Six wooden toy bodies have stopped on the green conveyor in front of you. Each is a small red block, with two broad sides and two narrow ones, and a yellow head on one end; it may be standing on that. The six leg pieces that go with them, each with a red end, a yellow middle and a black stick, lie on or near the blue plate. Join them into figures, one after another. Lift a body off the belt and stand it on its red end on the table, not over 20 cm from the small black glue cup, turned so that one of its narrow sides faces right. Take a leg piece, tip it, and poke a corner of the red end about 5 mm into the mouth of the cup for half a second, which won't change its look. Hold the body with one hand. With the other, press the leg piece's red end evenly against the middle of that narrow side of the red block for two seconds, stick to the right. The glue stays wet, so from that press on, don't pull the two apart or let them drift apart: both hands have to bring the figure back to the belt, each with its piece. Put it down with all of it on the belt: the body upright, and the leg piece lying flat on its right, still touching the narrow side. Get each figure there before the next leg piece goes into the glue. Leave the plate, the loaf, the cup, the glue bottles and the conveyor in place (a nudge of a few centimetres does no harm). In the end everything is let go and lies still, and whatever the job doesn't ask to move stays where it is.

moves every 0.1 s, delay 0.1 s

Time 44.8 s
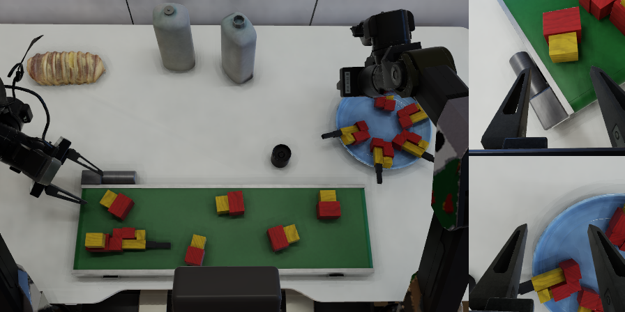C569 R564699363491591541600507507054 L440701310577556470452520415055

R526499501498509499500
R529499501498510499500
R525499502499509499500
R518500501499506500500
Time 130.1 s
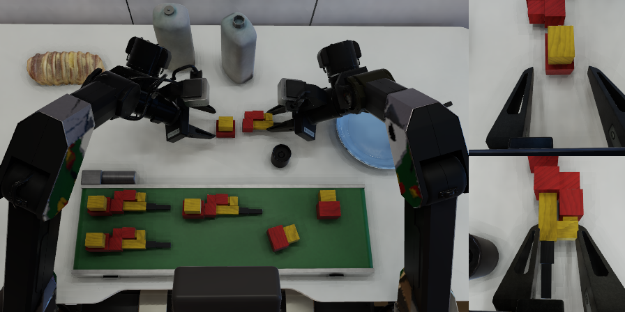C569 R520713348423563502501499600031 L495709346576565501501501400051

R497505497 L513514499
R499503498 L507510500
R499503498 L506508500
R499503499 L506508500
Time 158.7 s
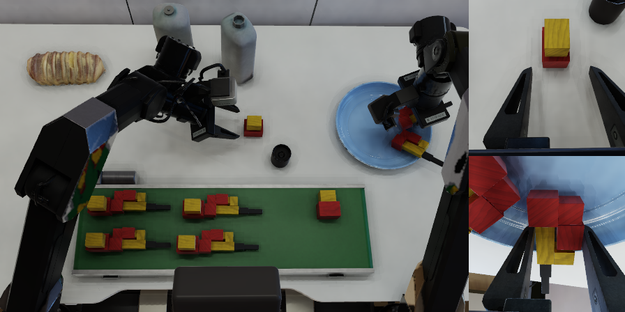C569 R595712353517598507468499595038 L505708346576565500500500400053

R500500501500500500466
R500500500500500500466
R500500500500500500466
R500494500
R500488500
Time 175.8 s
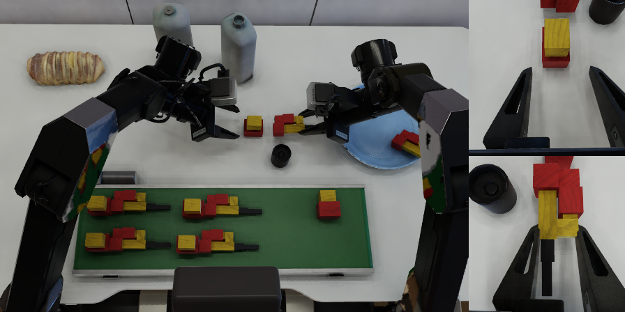C569 R535710345429570503501497600031 L505708346576565500500500400053

R503506505498501503490
R503507505498501503490
R503507505499501503490
R502506505499501503490
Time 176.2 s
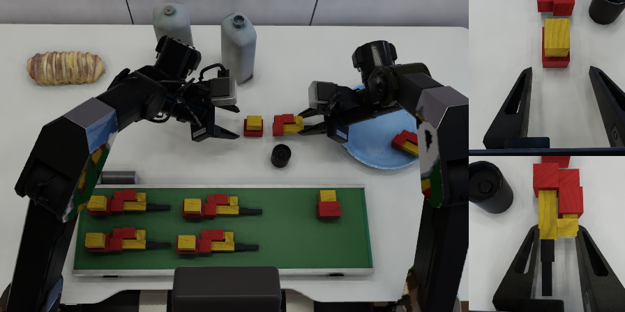C569 R536712347426568501501499600031 L505708346576565500500500400053

R502504504
R502502503
R502499502
R502498502
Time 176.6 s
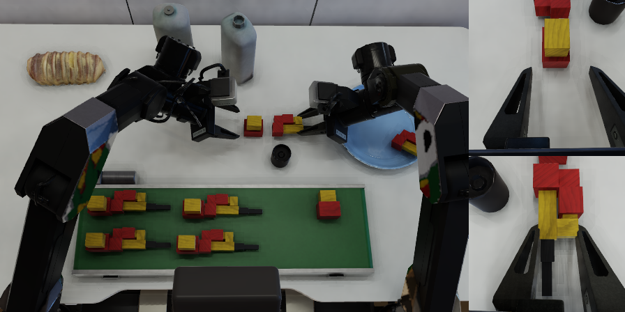C569 R536713347426567501502501600031 L505708346576565500500500400053

R502499503
R502500502
hold
hold
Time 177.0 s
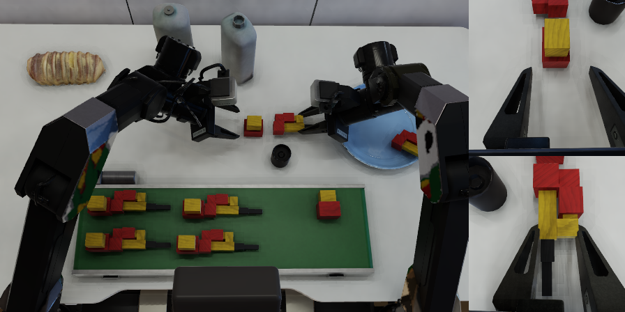C569 R536713347425567501502500600031 L505708346576565500500500400053

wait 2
R498501500 L504503501
R496503500 L509507502
R493505499500501500490 L513512502499501500500
R491506498 L515516501
R491506496 L514516501
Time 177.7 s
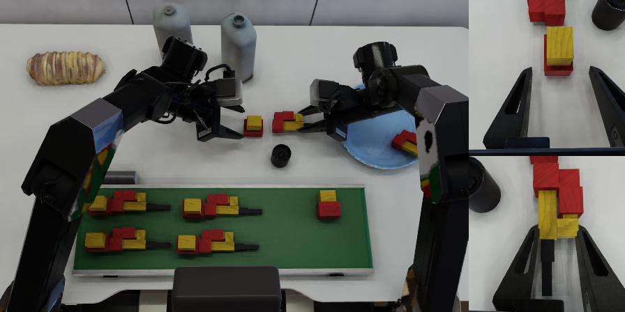C569 R535714348425566503504500600031 L509710347577564500500500400053

R492505497 L513515500
R496503498 L508510500
R497502498 L506508500
R498501499 L506507500
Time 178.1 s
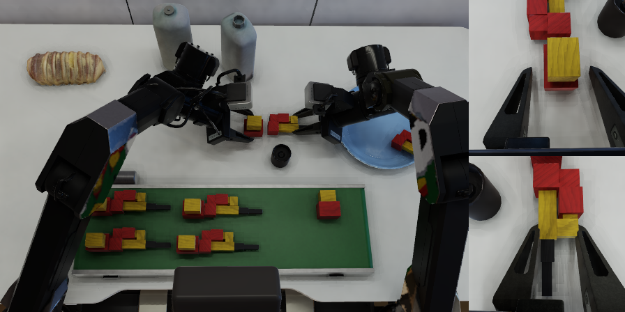C569 R534715348425566503504499600031 L512713347576564499499499400053

R498501499 L505506500
R498501498 L504505500
R498501498 L503505500
L502504500
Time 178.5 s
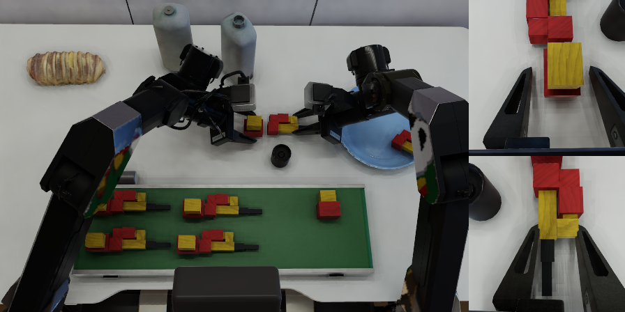C569 R533715348425566503503500600031 L514715347577564499499499400053

L501503500
L500502500500501500460
L500502500500501500460
L500501500500500500460
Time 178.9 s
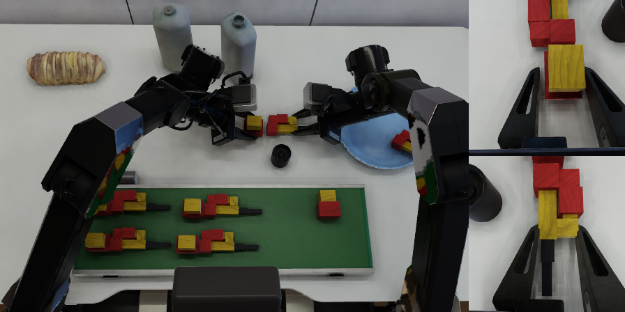C569 R533715348425566503503500600031 L514715347577564499499500400028

L500501500499500500473
L500501500500500500473
L500501500500500500473
R498500500
R496500500
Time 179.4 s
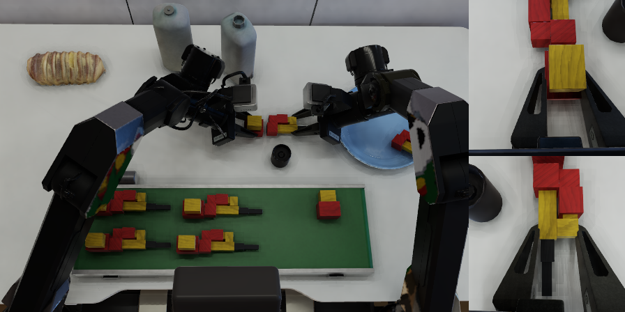C569 R533715347425566503504500600031 L514715347577564499499500400028

R495500500
R495500500
R495500500
R496500500
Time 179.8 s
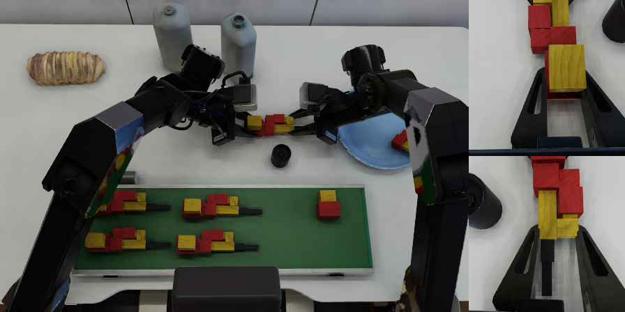C569 R531715348425566503504500600031 L514715347577564499499500400028

R498500500
hold
R498500500
hold
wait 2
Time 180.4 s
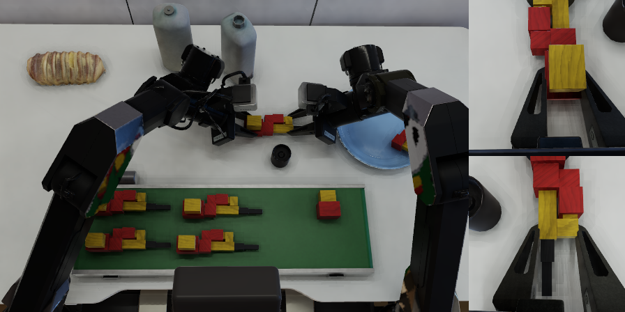C569 R531715348425567503504500600031 L514715347577564499499500400028

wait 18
R499496500 L500497500
R499492500 L500493500
R499485499 L500486499
R500479500 L500479500
R500472498 L501475497
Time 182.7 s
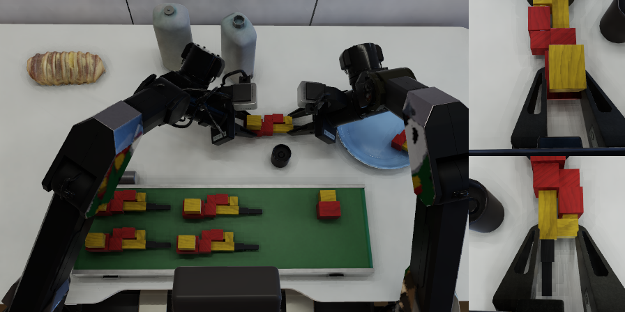C569 R531712347426567502504501600031 L514712346576565498499498400028

R501470495 L501472495
R503473488 L503475487
R504477483 L505478482
R505482477 L507482477
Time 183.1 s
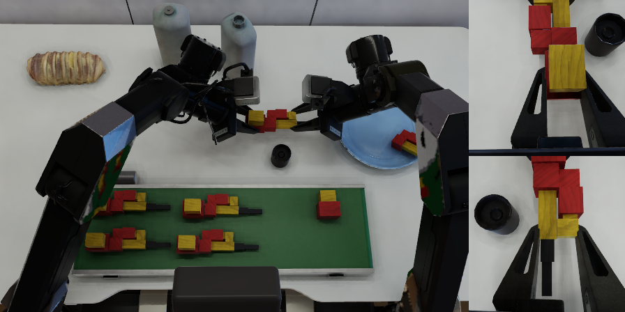C569 R532704345426567503504500600031 L515705344576565499499499400028

R506486475 L507483474
R506488474 L507485474
R506488474 L507486474
R507488475 L507486474
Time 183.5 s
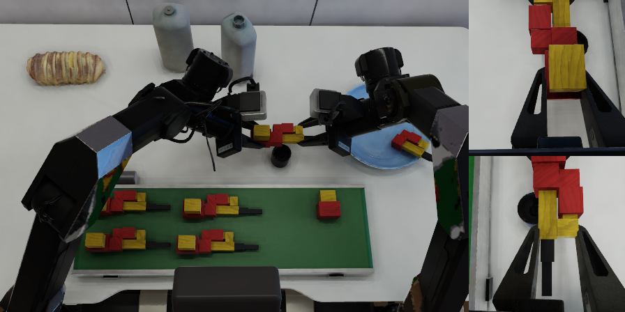C569 R534700334426568502504501600031 L517700333576565498499498400028

R507488474 L507487474
R506489475 L507488474
R506490475 L507488474
R507491475 L507489474501499499490
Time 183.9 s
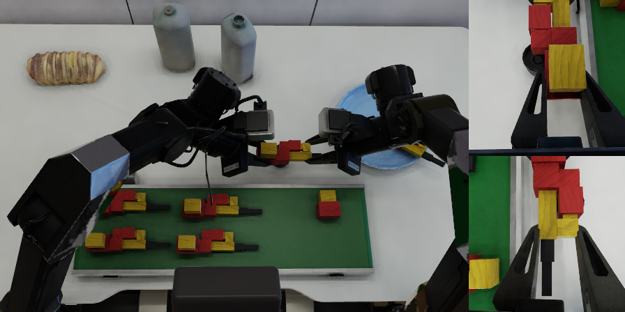C569 R536697324426568502504501600031 L520698323576565498499498400028

R507491474 L507489474
R506491474 L507489474
R506491474 L507490475
R507492474 L507491475
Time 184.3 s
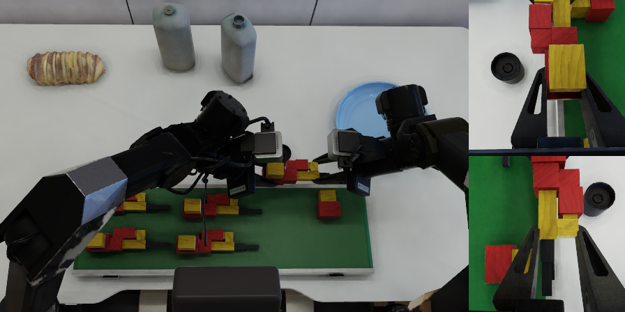C569 R539695314427568502504501600031 L522696313576566499500498400028

R507493474501499502490 L507492475
R507494474 L507493474
R507495474 L507493474
R507495473 L507494474
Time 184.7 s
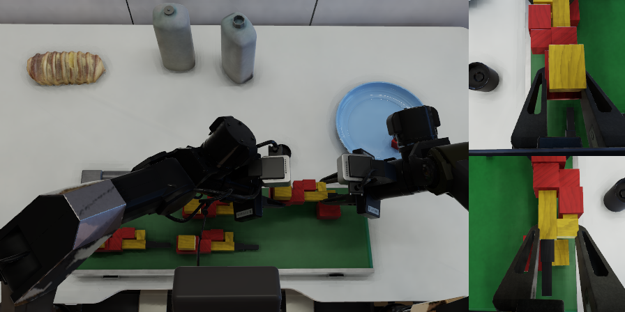C569 R541694305426568502502499600031 L524695304576565499500499400028

R507496473 L507494475
R507497474 L507495475
R507498474 L507497475
R506505476 L506503478
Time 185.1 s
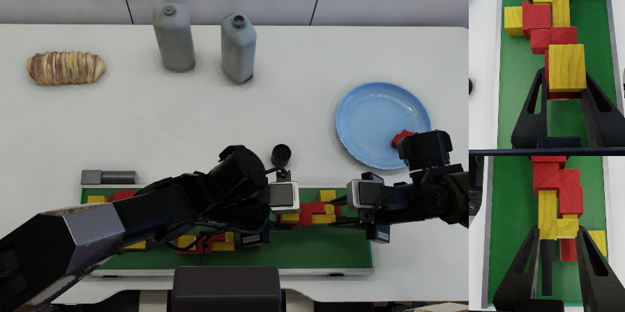C569 R544694294426567502502499600031 L527694292576565499500499400028

R505511479 L506509481501499498490
R503517487 L504515489
R502517493 L502516496
R502511498 L502511501
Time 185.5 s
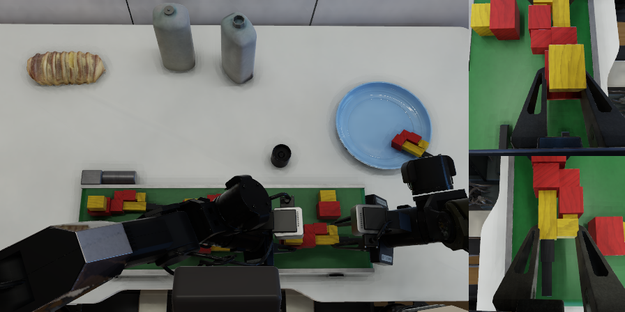C569 R545699288426567502502499600031 L529700286576565500501500400028

R501510499 L502509502
R501510500 L501509503
R501510500 L501509503
R501506500 L501505503
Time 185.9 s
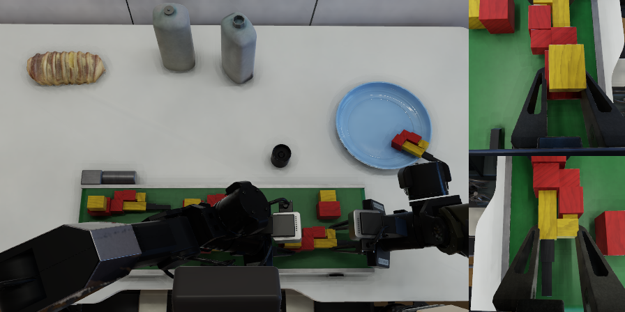C569 R545703287426567502502499600031 L529703286576565500501500400028

R501505501 L501504503
R501505501 L501504504
R501506501 L501505504
R501506501 L501505504
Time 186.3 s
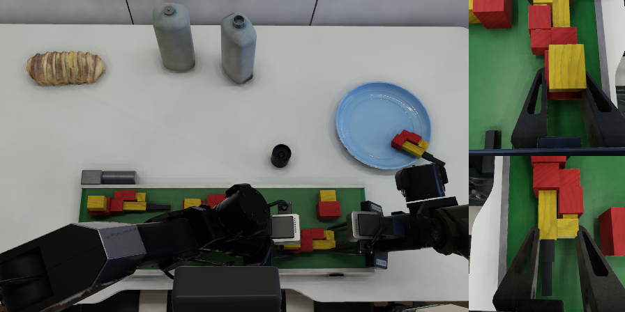C569 R545706287426567502502499600031 L529706286576565500501500400028

R501505501 L501504504
R501503501 L501503503
R501502501 L501503504
L502502504
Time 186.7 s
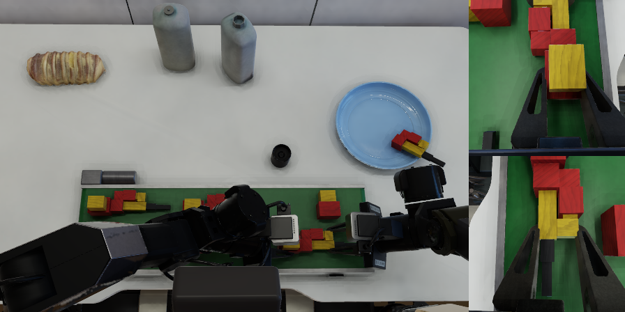C569 R545707287425567502502499600031 L529707286577564500501500400028

L502502504
L501502504
L502502504
L501502504
L502502504
R501501500 L501502502
R500502500 L500503501
L500502501
L501502501
R500501500499500500514 L501503501499500501515
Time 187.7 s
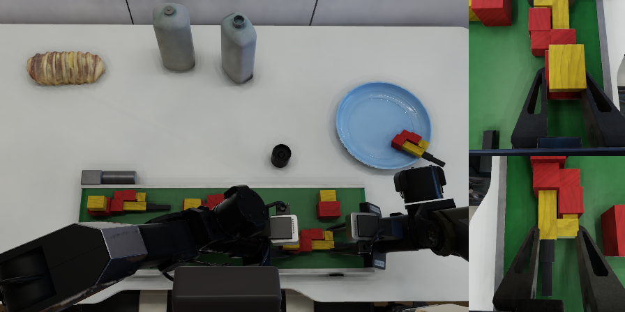C569 R545707287425566503502499600031 L528707286577564501501500400028

R500501500499500500513 L501503501499500501515
R501502500499500500511 L501503501500500501513
R502501501 L497502502
R502501501 L497500502
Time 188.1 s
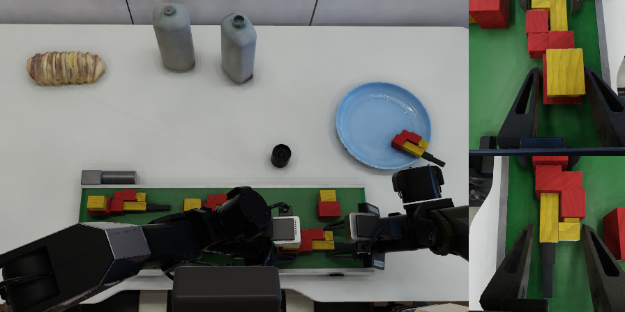C569 R545707287425566501501499600043 L529707286577564500500500400042

L498499502
L499500502
R503498500 L497498501
R506495500 L496496501
